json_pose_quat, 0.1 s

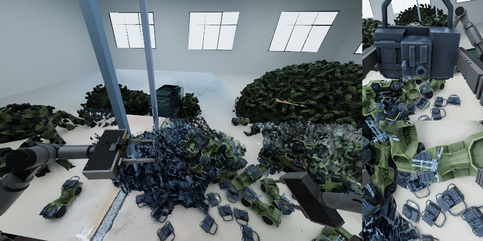R 436 -447 218, 55 10 -83, -73 -42 -54, 92. L 432 92 482, 7 -100 -3, -98 -7 -17, 64. Base. Camera 137 1 787, 85 -1 -53, 0 -100 1
{"right": {"position": [0.436, -0.447, 0.218], "rotation": [0.196, -0.815, 0.501, -0.216], "gripper": 0.092}, "left": {"position": [0.432, 0.092, 0.482], "rotation": [0.430, 0.483, -0.531, 0.548], "gripper": 0.064}, "base": [0.000, 0.000, 0.000]}

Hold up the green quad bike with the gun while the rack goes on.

{"right": {"position": [0.408, -0.543, 0.184], "rotation": [0.081, -0.824, 0.519, -0.214]}, "left": {"rotation": [0.430, 0.482, -0.531, 0.547], "gripper": 0.023}}
